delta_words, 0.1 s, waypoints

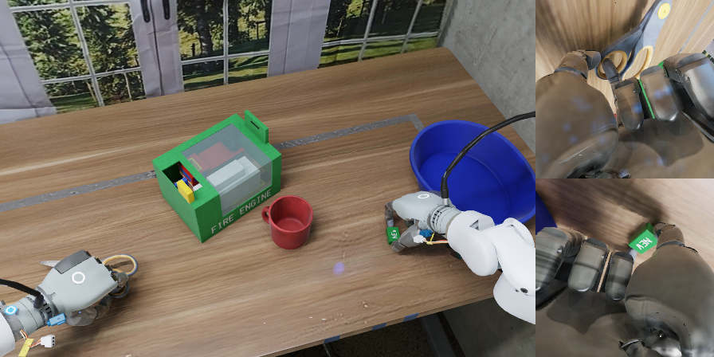R 264 841 500, 1 100 1, -4 1 -100, 33, tips -56 -142 234, -56 -187 236, -23 -143 136, -2 -144 133, 17 -151 126. L -290 825 362, -9 93 35, 41 -29 87, 5, tips -71 155 214, -72 168 215, -45 148 126, -24 150 123, -4 157 116. Camera 852, 0 79 61, 100 0 0

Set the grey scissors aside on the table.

R right 0 ccw 1 close 33t500501500i500501500 L left 17 up 5 away 6 ccw 2 close 5t500500500i500500500
